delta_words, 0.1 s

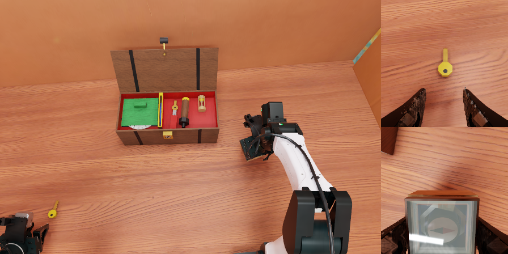R 209 821 312, -9 97 21, 95 2 32, 66. L -485 843 58, 5 76 65, 100 0 -8, 48. Camera 909, -1 90 43, 100 1 0

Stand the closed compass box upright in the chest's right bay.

R right 10 up 53 away 34 tipaway 5 cw 2 close 41 L right 0 tipaway 0 open 1
